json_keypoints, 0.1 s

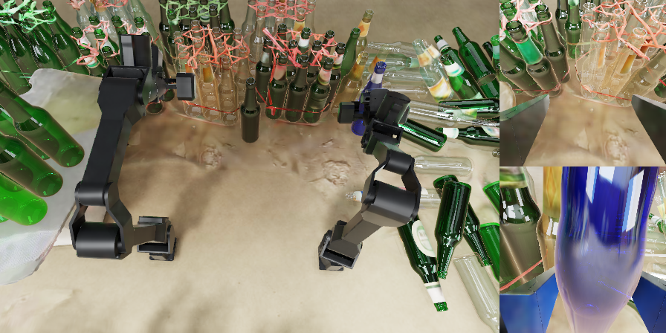R 442 -341 153, 92 -9 -38, -4 -99 13, 57. L 354 234 281, 75 1 -67, 2 -100 0, 85. Camera -174 -3 853, 47 1 -88, 5 -100 2
{"right": {"points": [331.4, -330.6, 199.2, 443.3, -302.7, 148.2, 440.4, -379.2, 158.5]}, "left": {"points": [264.6, 232.2, 361.3, 355.2, 181.4, 281.5, 352.9, 286.5, 281.2]}}

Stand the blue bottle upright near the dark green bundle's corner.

{"right": {"points": [347.2, -351.0, 189.1, 460.9, -325.9, 148.2, 458.9, -383.8, 148.2]}, "left": {"points": [264.6, 232.2, 361.1, 355.2, 181.3, 281.4, 352.9, 286.5, 281.0]}}
